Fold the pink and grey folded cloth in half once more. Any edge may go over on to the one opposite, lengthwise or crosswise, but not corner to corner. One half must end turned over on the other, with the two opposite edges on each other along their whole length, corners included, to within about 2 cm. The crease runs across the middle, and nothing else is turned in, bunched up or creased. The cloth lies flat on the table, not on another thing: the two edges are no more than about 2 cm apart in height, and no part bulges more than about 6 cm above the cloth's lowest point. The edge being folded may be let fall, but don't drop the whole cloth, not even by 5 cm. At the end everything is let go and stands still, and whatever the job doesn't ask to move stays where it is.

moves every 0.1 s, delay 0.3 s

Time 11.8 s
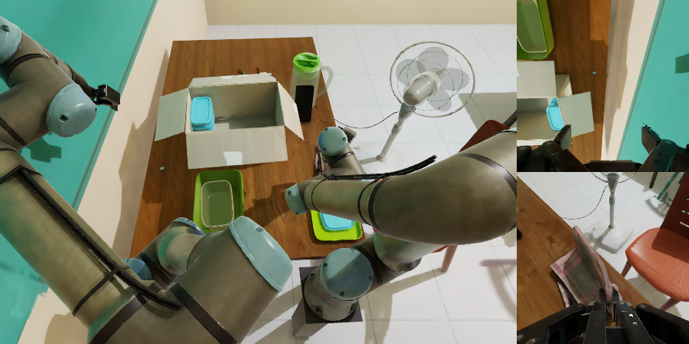C555 R569717412531585544579503438010 L399630390495588548400499491088

R490507497500490490491
R491507497499491490491
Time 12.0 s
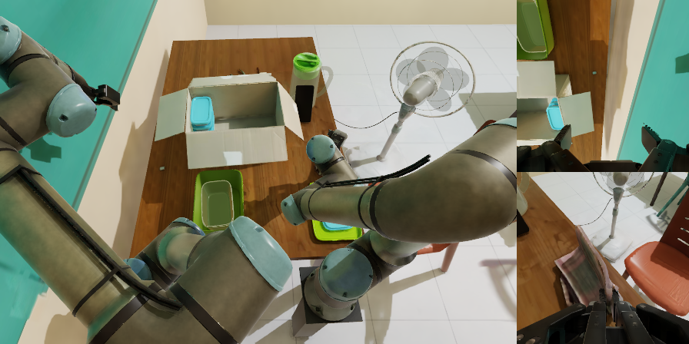C555 R567717412536580548583496444010 L399630390495588548400499491088

R492508497499492491491
R492508497499491490491
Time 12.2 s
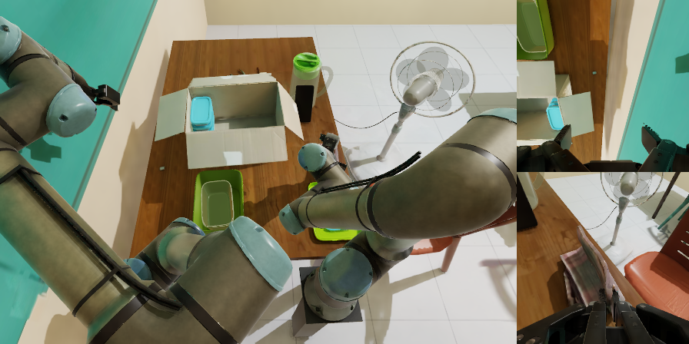C555 R564718411539576551586489451010 L399630390495588548400499491088

R495506498499494493491
R496506499499495493491
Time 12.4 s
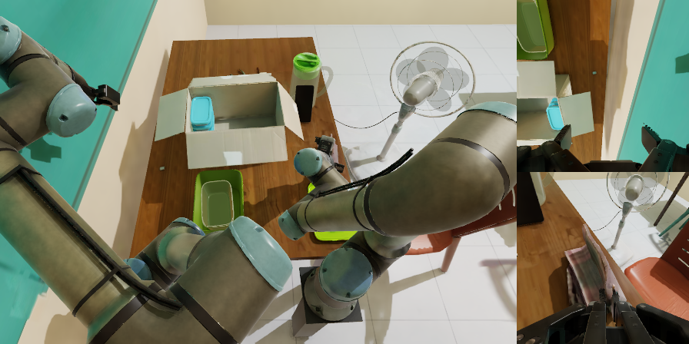C555 R563719411541574553588484455010 L399630390495588548400499491088

R496507498499497493491
R495508498500496493491
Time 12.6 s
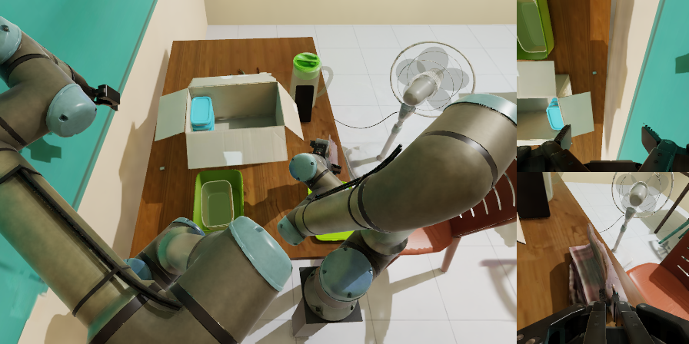C555 R561720411542572555589479460010 L399630390495588548400499491088

R496507498500497493491
R497506499500497494491
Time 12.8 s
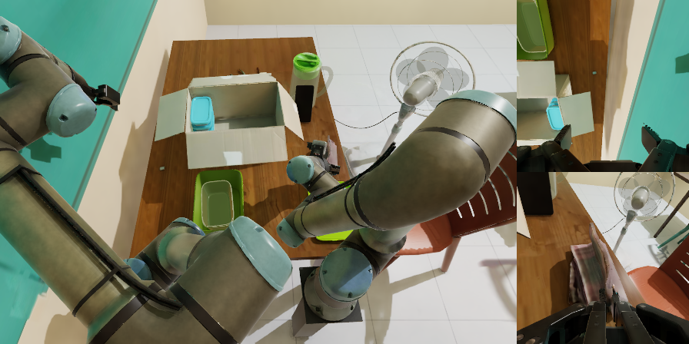C555 R560721410543571556589475462010 L399630390495588548400499491088

R498505499499498494491
R499505499499498496491
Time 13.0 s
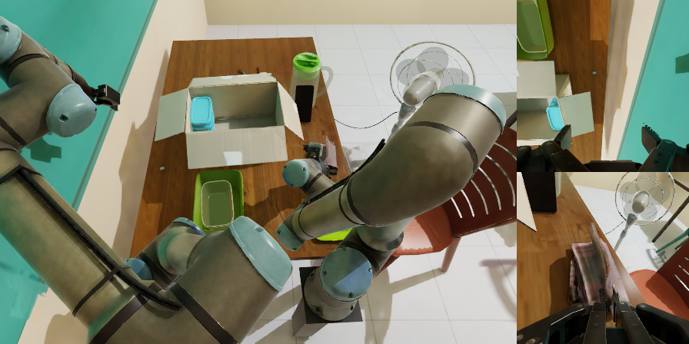C555 R559722410545569557589472464010 L399630390495588548400499491088

R499505499500498496491
R498504499500498497491
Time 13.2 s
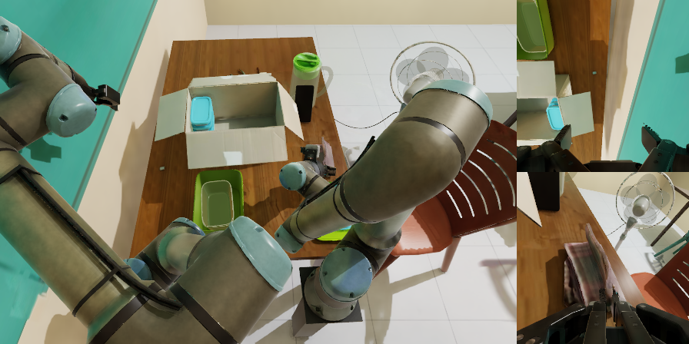C555 R559723410546567558588468466010 L399630390495588548400499491088

R499504498500499496491
R499504499499499496491
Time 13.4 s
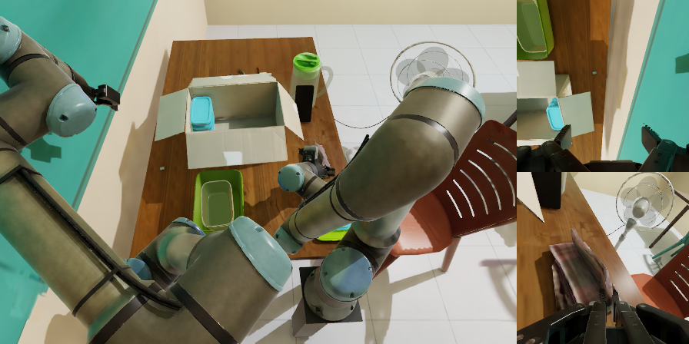C555 R559724410547566558588466467010 L399630390495588548400499491088

R499504499499499496491
R499504500499499497491
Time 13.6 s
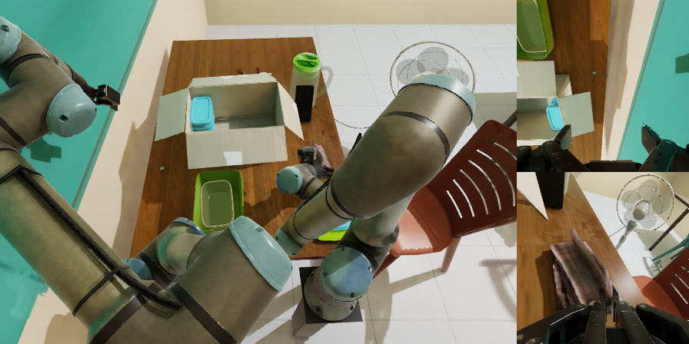C555 R558725410548565559588464468010 L399630390495588548400499491088

R499503499500499498491
R499503500500499498491
